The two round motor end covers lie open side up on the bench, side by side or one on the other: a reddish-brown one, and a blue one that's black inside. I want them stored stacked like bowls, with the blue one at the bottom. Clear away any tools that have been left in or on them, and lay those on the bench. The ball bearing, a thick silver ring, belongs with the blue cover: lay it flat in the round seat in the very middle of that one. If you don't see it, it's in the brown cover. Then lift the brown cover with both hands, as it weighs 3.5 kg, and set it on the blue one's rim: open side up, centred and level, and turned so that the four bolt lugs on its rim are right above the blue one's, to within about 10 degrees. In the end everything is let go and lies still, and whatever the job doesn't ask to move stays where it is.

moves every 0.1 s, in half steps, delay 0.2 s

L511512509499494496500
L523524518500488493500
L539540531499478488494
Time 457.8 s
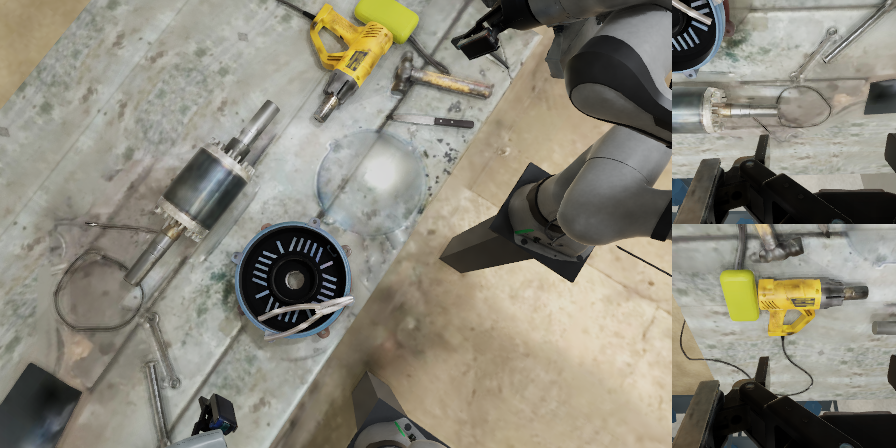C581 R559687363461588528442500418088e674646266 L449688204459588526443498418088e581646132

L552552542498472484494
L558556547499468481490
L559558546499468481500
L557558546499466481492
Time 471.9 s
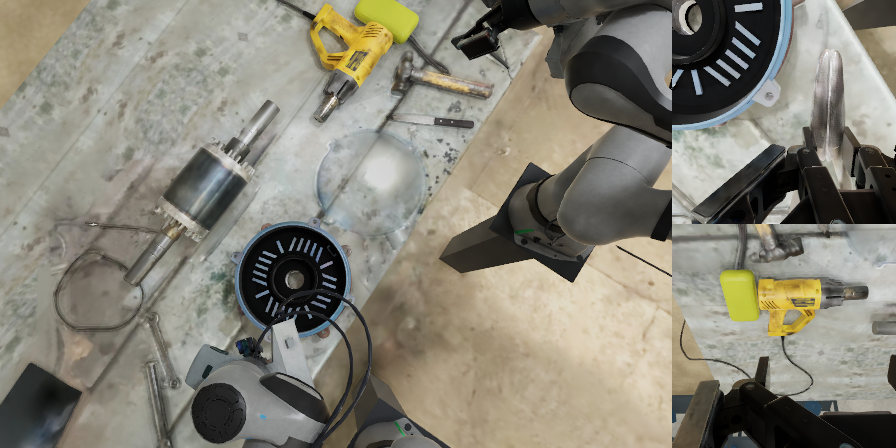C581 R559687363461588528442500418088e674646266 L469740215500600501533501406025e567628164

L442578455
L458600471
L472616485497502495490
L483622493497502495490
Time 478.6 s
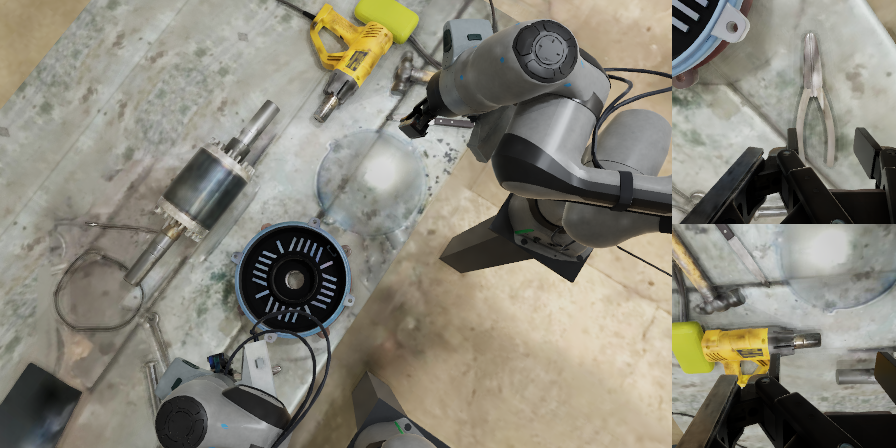C581 R540706333477595520438501422073e665636272 L455746208498600496522497403048e552623170

R436538423487504492492 L533470565505558494500
R436538423487504492500 L532476563505560494500
R436538423487506492494 L530480564504560492500
R436538423487506492500 L529484563504560492500
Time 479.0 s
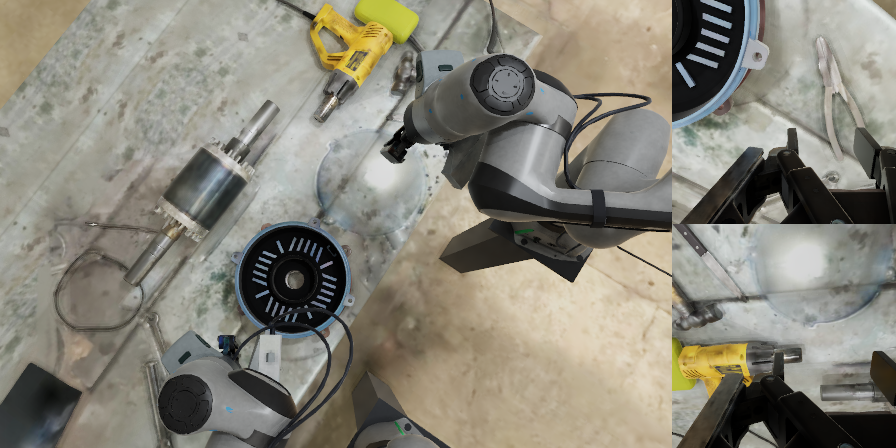C581 R533712322481597517437501423067e658632275 L457741217497600498496498400048e554623168

R436538423487506492495 L526488565503560490500
R435540421487504492500 L523494564502560489500
R436540420485504493495 L523498564500562490500
R436540420485506493500 L522502565500562490500
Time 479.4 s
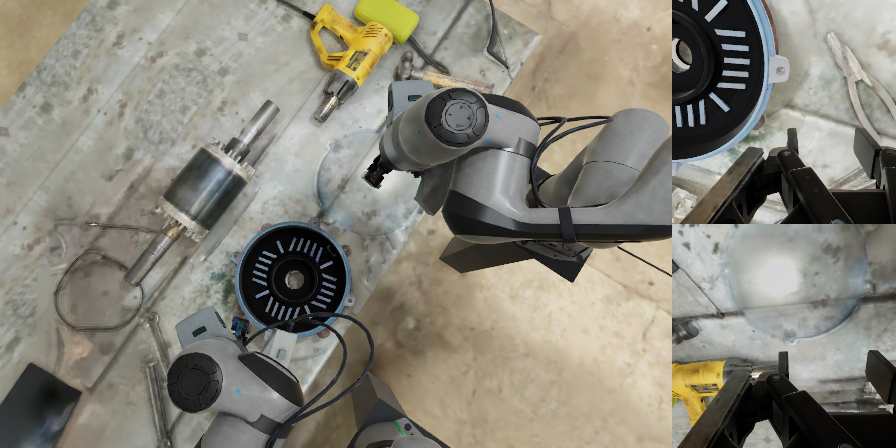C581 R526718312486598514435502424061e649627278 L459738225495600499470498405048e553623167

R438540419484506492495 L522506565500560490500
R438540419486506490500 L520512564500558490500
R436540420486506490495 L518524551499546491500
R436540423487506492500 L513536540500536493500
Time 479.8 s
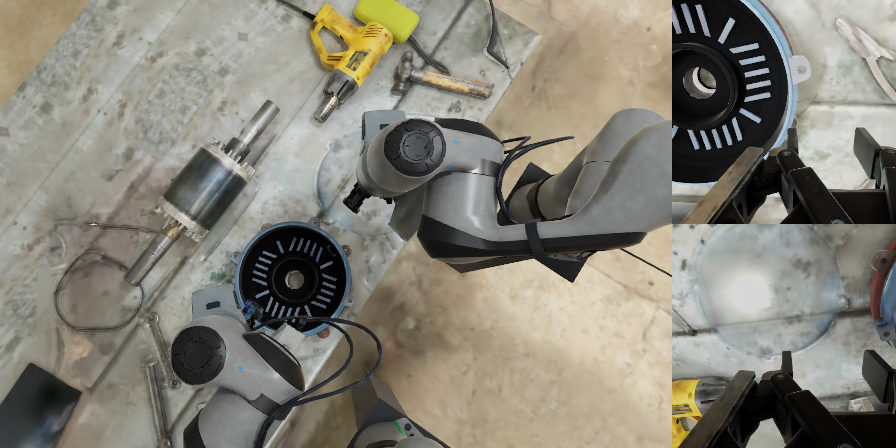C581 R518724302491599510434502425056e638623282 L461737234496600500445498417048e548621167

R437542427487506492494 L511532526501524494500
R441542437490506492500 L511522519503518493500
R453532457493504493500 L512512514501512494500
R458530468497504495500 L511502512502510496500
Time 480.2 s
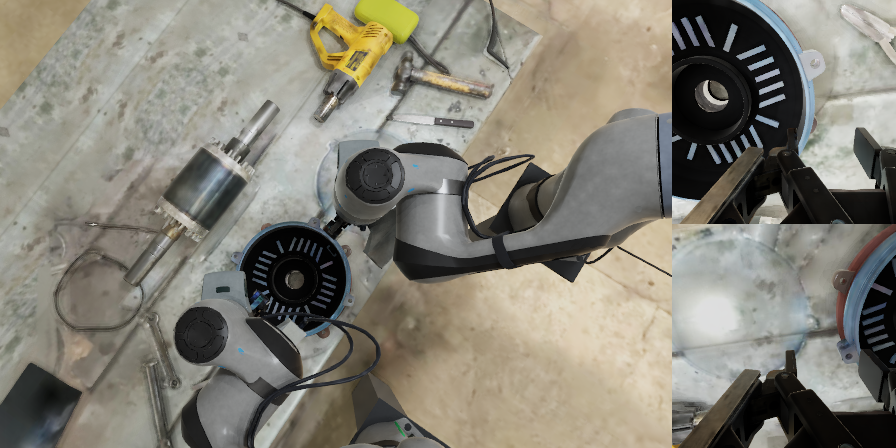C581 R511730289495600504432500427051e626621287 L461741238498600499434498425048e543621169

R461528476498504497500 L510500510502510496500
R465528478499504496500 L511500509502510496500
R471524479 L511500509502510496500
R475518486 L511500509502510496500
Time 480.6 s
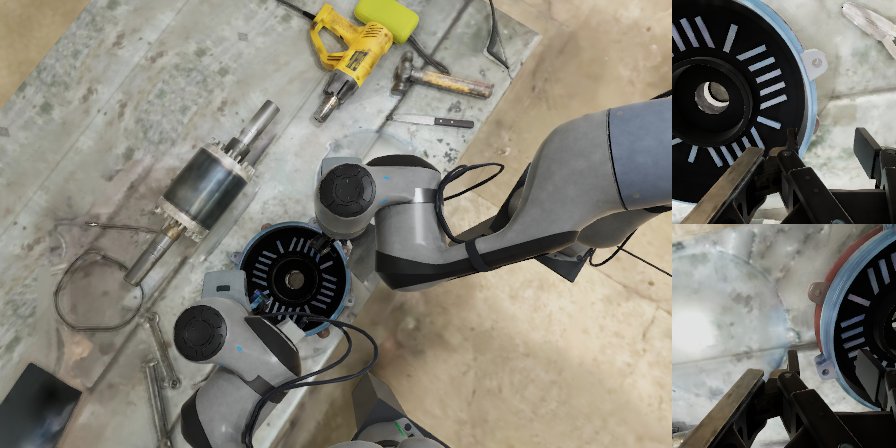C581 R507735283499600500431499428049e616621291 L461742238498600499433498426048e542620170

R478516493 L511500509502508496500
R482516498 L511502509502508496500
R486516500 L511502509502508496500
R486518500 L511502509502508496500
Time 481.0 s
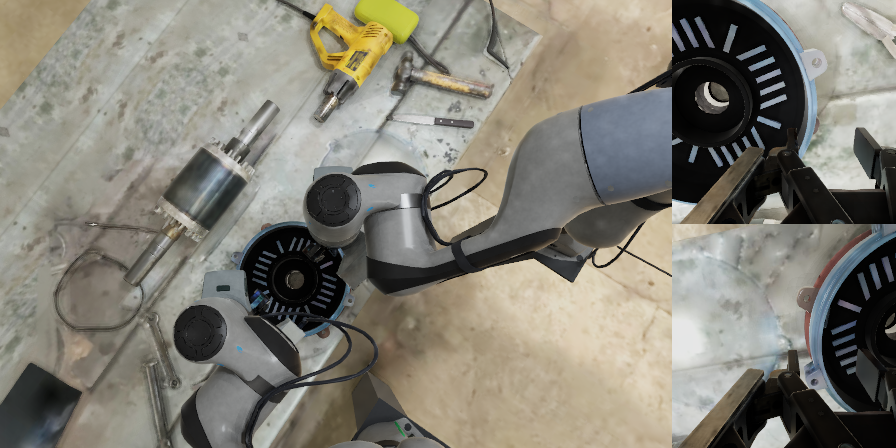C581 R504739280501600499430500428049e611621293 L461742239498600499433498426048e542620170

R487518499 L511502509502508496500
R488518501501500502500 L511502509502508496500
R490514502 L510502508502508496500
R491508504 L509502506502506496500
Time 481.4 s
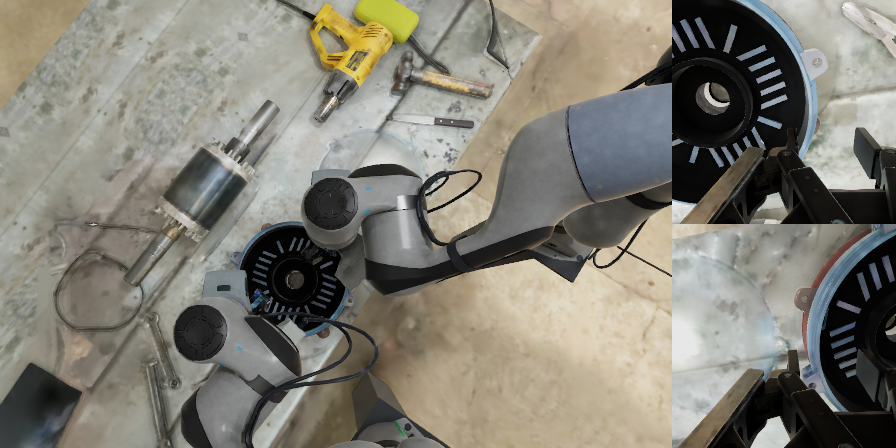C581 R504741280501600499430500428049e609621294 L461742239498600499432498427048e542620169

R492504506 L505500504
R492502506 L504500502
R492500506
R492500506
